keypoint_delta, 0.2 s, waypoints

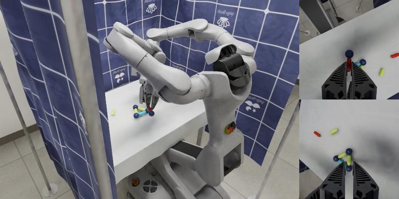R -43 818 1182, -13 95 -28, 39 31 87, 30. L 4 811 1099, -12 99 3, -97 -11 -23, 16. Camera 889, 0 56 83, 100 0 0

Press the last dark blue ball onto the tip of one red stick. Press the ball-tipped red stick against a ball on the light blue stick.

R499507498498498497501501505 L501501500514501502485497496
